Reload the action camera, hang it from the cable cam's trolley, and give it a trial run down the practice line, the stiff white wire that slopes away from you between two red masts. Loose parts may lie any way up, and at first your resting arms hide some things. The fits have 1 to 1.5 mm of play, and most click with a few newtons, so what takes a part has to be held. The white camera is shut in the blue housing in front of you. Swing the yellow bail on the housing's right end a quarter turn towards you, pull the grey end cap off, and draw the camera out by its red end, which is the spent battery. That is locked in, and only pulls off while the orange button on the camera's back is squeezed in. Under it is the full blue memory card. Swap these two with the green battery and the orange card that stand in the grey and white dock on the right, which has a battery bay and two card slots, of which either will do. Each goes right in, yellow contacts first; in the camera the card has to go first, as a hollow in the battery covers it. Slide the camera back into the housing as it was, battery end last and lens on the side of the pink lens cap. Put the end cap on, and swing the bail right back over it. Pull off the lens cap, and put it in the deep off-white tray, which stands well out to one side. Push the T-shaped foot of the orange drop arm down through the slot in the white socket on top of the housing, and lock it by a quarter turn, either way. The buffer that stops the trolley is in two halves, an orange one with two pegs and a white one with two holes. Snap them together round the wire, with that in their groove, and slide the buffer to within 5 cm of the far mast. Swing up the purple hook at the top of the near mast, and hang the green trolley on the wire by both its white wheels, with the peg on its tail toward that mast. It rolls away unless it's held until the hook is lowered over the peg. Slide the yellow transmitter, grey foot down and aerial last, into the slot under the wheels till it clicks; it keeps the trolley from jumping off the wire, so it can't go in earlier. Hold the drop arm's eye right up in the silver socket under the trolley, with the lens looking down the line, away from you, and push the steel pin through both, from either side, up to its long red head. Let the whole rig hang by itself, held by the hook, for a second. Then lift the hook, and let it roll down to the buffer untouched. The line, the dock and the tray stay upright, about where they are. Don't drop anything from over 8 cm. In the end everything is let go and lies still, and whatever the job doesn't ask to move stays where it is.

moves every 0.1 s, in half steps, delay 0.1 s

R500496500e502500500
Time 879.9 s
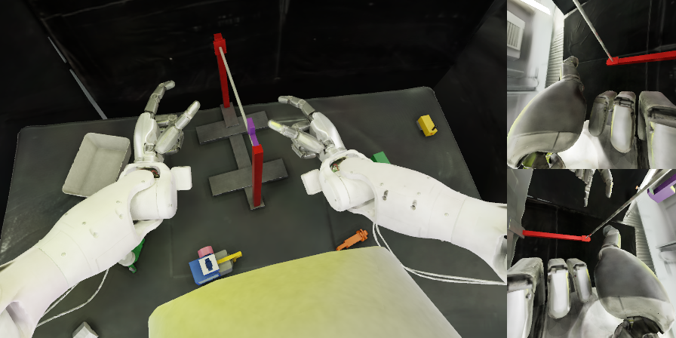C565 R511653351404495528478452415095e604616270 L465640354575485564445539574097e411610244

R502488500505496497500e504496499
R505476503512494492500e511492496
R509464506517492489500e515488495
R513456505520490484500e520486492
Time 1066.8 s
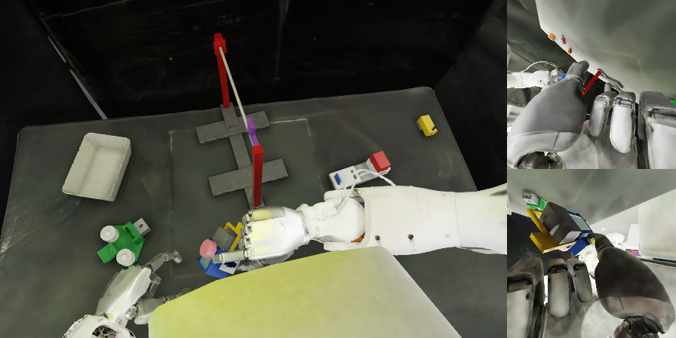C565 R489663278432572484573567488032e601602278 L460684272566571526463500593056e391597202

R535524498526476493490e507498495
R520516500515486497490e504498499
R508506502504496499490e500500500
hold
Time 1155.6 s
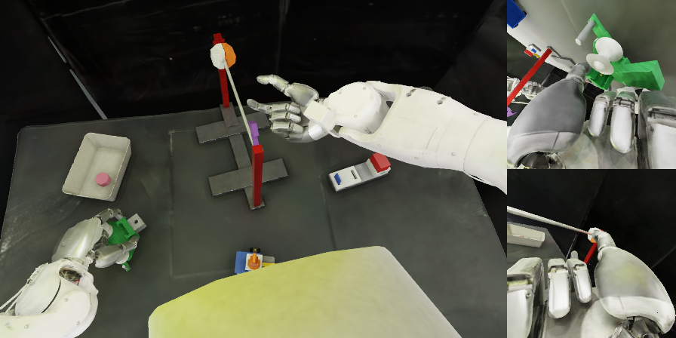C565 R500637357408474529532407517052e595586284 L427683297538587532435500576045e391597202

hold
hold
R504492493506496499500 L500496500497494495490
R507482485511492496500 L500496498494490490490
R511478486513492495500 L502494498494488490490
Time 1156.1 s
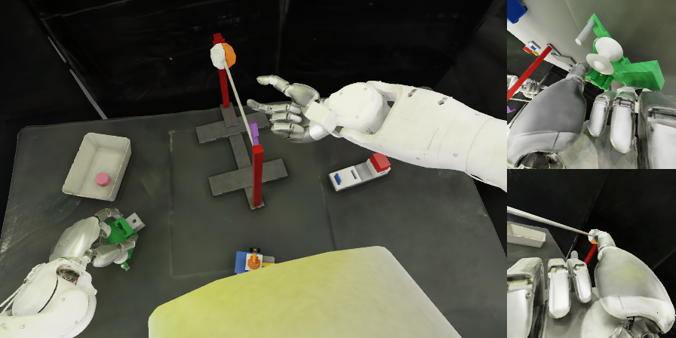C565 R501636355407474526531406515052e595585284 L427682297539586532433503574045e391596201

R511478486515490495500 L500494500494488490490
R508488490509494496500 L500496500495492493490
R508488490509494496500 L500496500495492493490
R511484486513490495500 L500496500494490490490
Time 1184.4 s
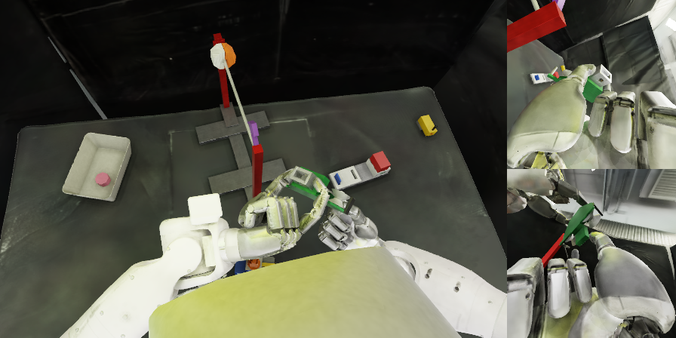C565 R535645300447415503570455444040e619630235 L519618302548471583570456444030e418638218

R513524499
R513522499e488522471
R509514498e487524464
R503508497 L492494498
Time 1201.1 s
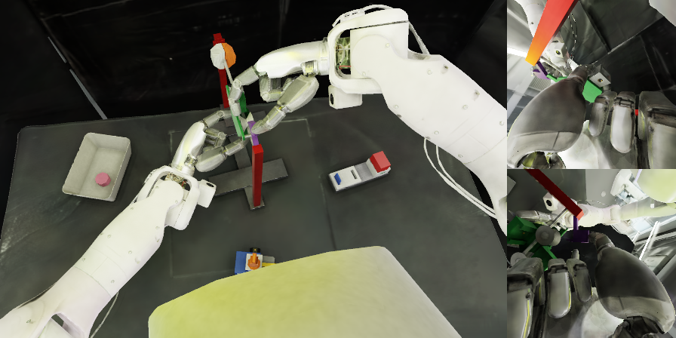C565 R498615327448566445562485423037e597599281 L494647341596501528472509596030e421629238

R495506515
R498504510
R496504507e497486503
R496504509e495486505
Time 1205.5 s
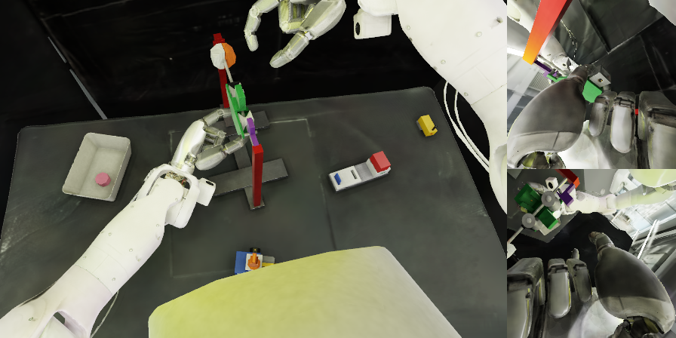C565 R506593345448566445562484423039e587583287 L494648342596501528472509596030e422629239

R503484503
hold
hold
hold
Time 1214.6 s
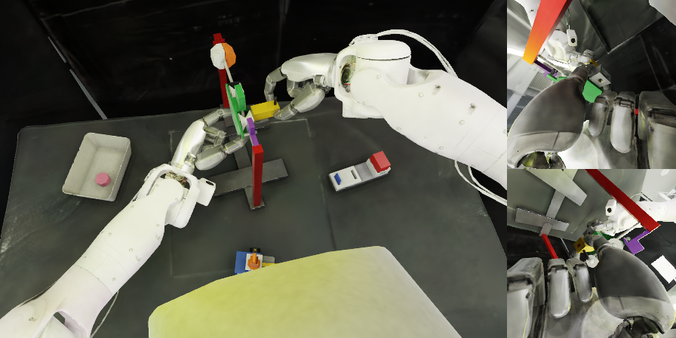C565 R510637348453586481524492403021e602593279 L494648342596501528472509596030e422629239

R494500499
R494500499
R492500498
R492500498
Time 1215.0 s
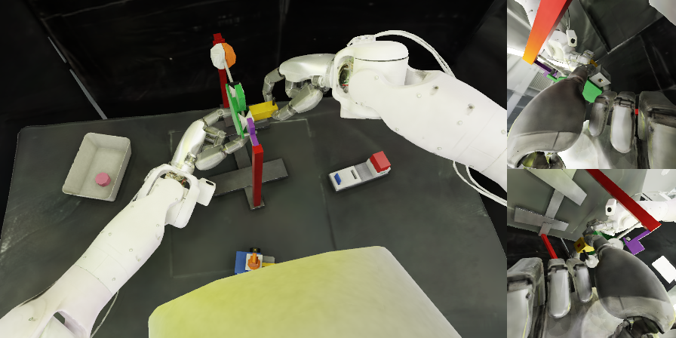C565 R509637348453586481524492403021e602593280 L494648342596501528472509596030e422629239

R493500496
R500500500
R500500500
hold
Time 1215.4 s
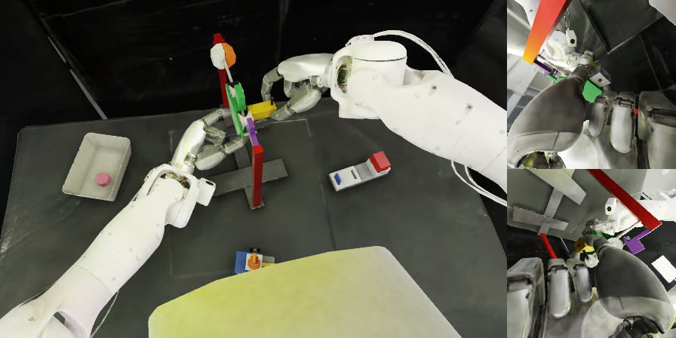C565 R509637348453586481524492403021e602593280 L494648342596501528472509596030e422629239

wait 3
R498500498502500500490
R500500498504502501490
R500502500
R496502499
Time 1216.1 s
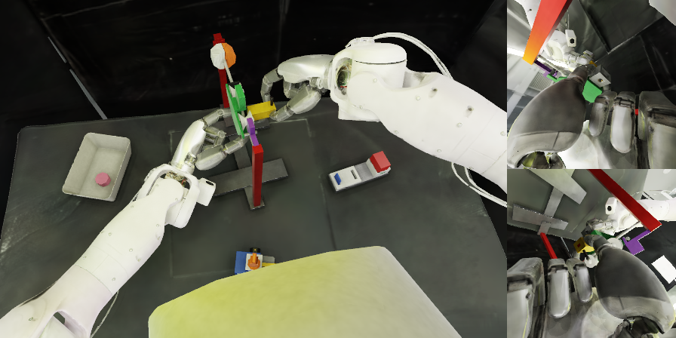C565 R508637348452586483523494403021e602593280 L494648342596501528472509596030e422629239

R494500499
R495500497
R493500496
R494500499
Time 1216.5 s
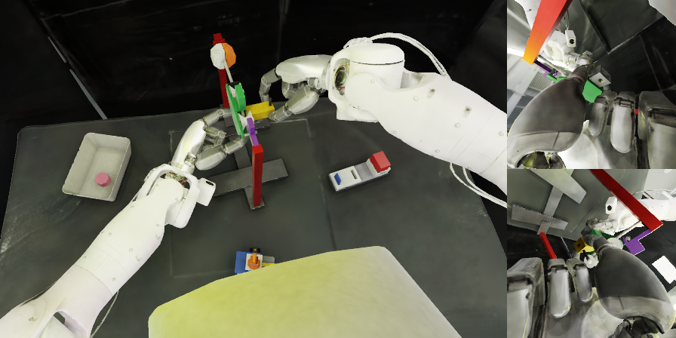C565 R507637347453586483523494403021e602594280 L494648342596501528472509596030e422629239

R494500499
R495500497
R495500497
R494500499
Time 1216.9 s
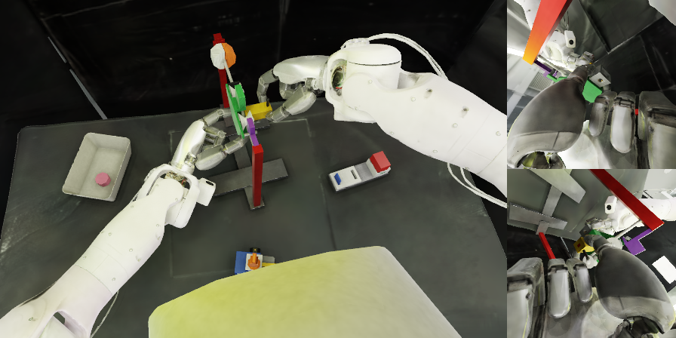C565 R506637347453586483523494403021e601594280 L494648342596501528472509596030e422629239

R492500498
R495500497
R495500497
R494500499
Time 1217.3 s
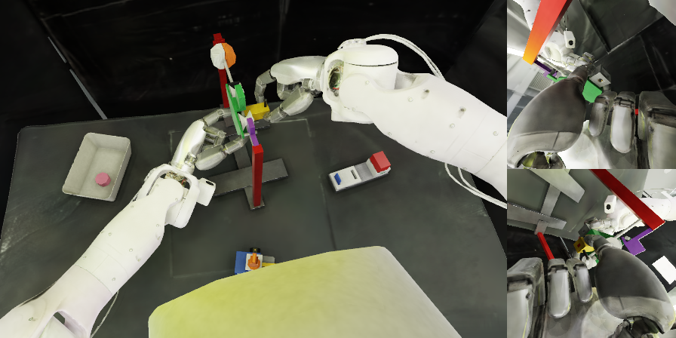C565 R505637347453586483523494403021e601594280 L494648342596501528472509596030e422629239

R494500499
R495500497
R493500496
R493500496
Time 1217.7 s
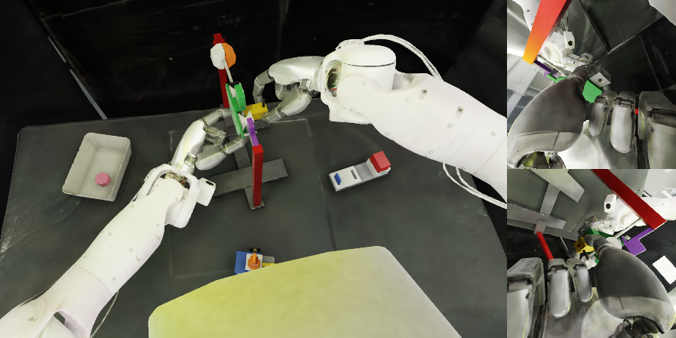C565 R504637347453586483523494403021e600594281 L494648342596501528472509596030e422629239

R493500496
R495500497
R495500497
R494500499
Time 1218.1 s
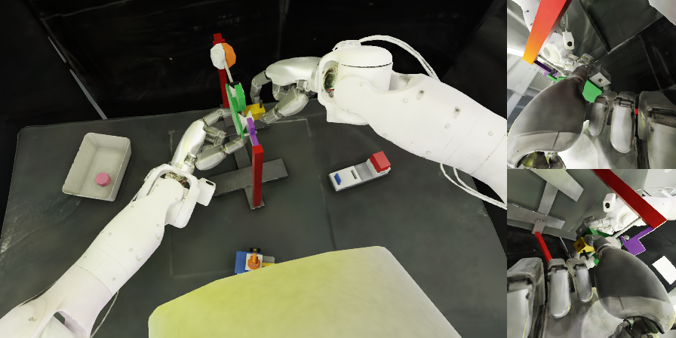C565 R503637346453586483523494403021e600594281 L494648342596501528472509596030e422629239

R494500499
R495500497
R495500497
R496500499
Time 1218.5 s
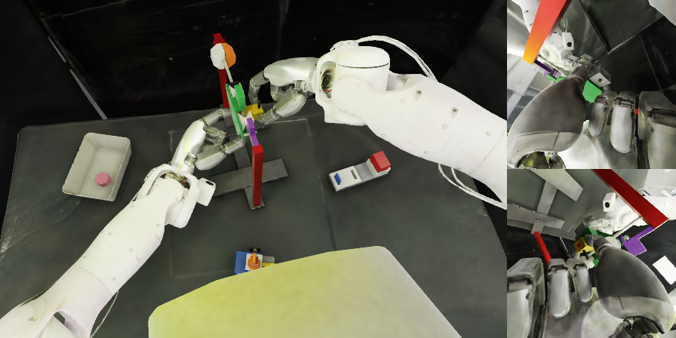C565 R502637346453586483523494403021e599594281 L494648342596501528472509596030e422629239

hold
R500500500
hold
hold
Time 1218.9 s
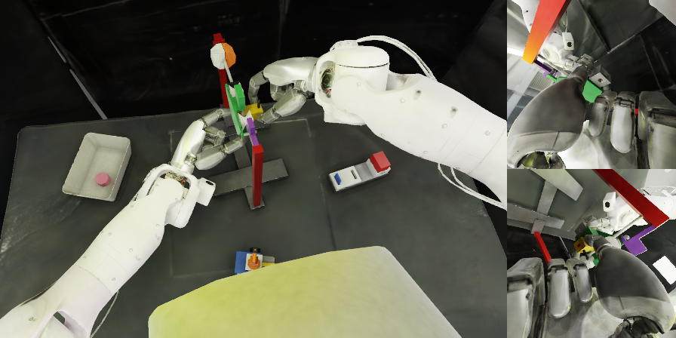C565 R502637346453586483523494403021e599594281 L494648342596501528472509596030e422629239

hold
hold
R499500496
R497500495
R495500497
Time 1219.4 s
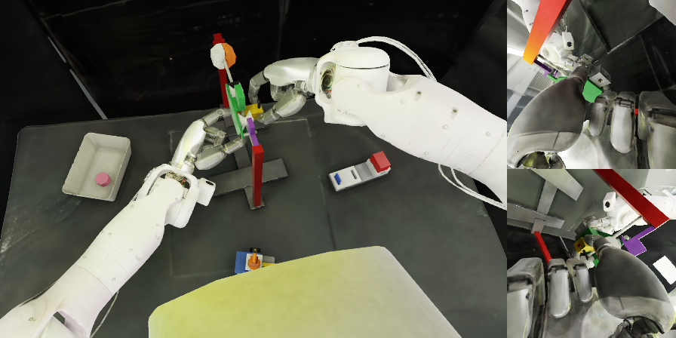C565 R502637346452586484523494403021e599594281 L494648342596501528472509596030e422629239

R495500497
R500500500
hold
hold
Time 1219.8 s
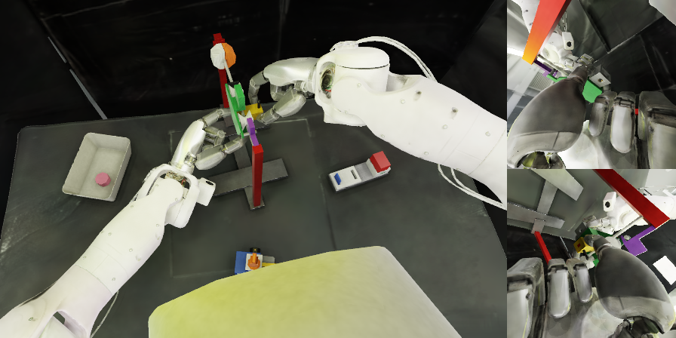C565 R502637346452586484523494403021e599594281 L494648342596501528472509596030e422629239

hold
hold
R498500500500500500520 L500500500498500500520
R498500500500500500520 L500500500498500500520
R498500500500500500515 L500500500500500500517
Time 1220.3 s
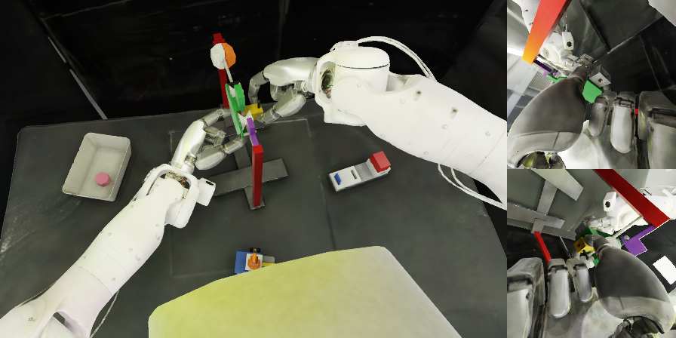C565 R502637346452586483523494403028e599594281 L494648342596501528472509596035e422629239

hold
hold
hold
hold
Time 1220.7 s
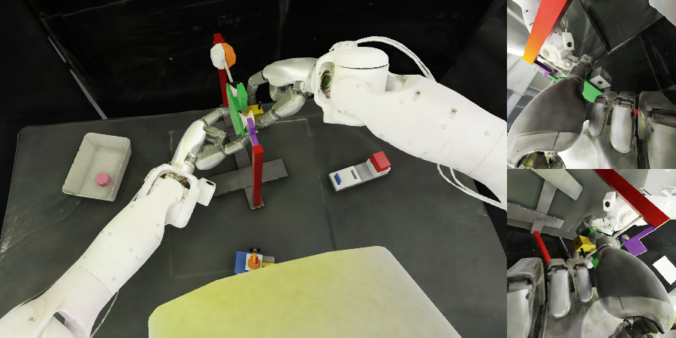C565 R502637346452586483523494403035e599594281 L494647342596501528472509596043e421629238

R504496501 L488500497
R506492501 L477500493
R506488501 L473502492
R506488501 L475502492
R505492503 L481500494
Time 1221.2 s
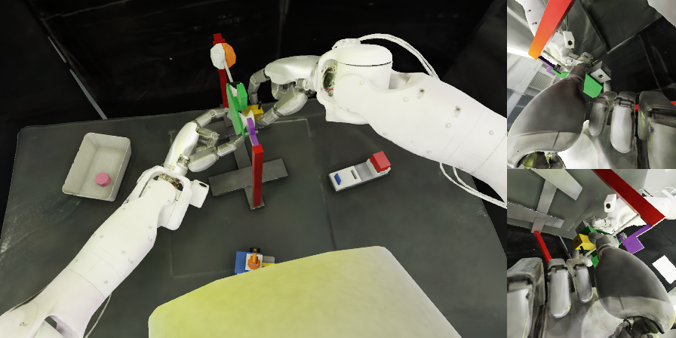C565 R503636346452586483523494403036e600593281 L490648341596501528472509596043e419628237

R505490503 L491500496
R507484504 Le504512491
R509482504 Le508514492
R508484502
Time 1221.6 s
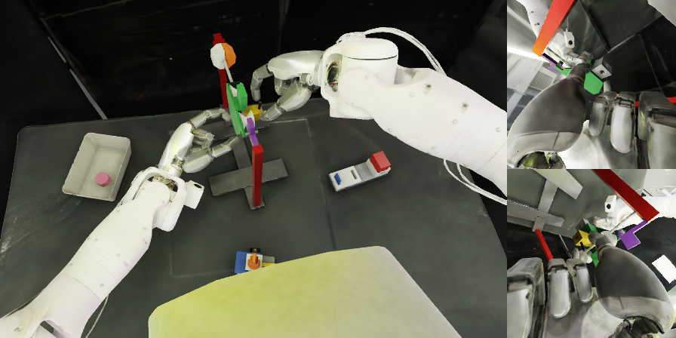C565 R504633347452586483523494403036e600592281 L488647340596501528472509596043e419629235

R506490501
R506490501
R506490501
R505488503
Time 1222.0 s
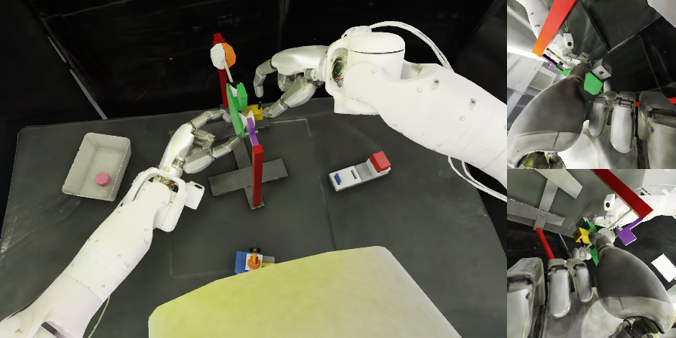C565 R505631347452586483523494403036e601592280 L488648340596501528472509596043e419630235

R504490501
R504490501
R504492501 Le508510493
R503492503 Le508512493
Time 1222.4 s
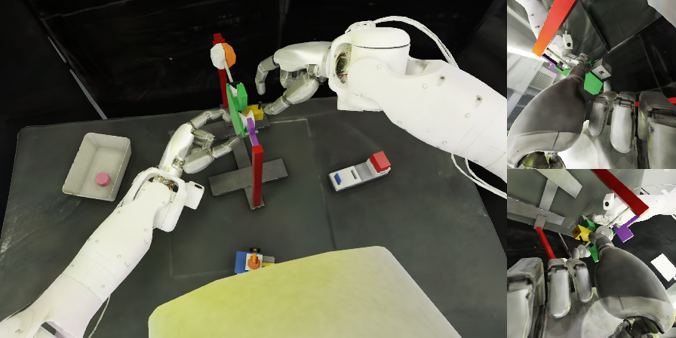C565 R506629347452586483523494403036e602591280 L488647340596501528472509596043e419630235

R503494503
R504494501
R504494501
R504492501
